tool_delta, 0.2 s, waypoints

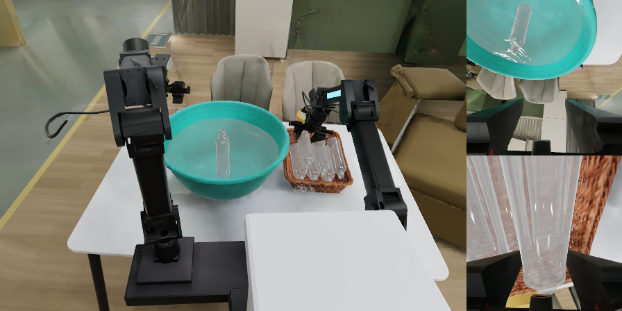R 288 752 1057, -17 94 30, -97 -21 9, 49. L -175 459 843, 25 68 69, -96 10 25, 56. Camera 847, 1 62 79, 100 -1 0

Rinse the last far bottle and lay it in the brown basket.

R501500501500500500511 L500500500500500500501
